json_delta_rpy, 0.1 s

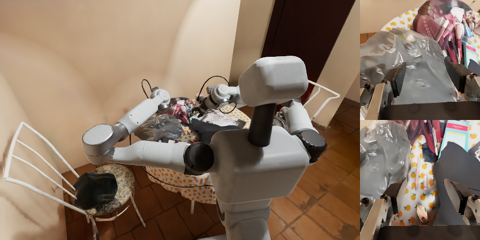R 508 113 140, 49 31 -82, 22 -95 -22, 59. L 545 300 166, 67 -8 -74, 17 -95 26, 59. Camera -443 329 821, 80 -11 -59, -13 -99 -1

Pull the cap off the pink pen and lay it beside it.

{"right": {"grip": 0.60}, "left": {"grip": 0.59}}
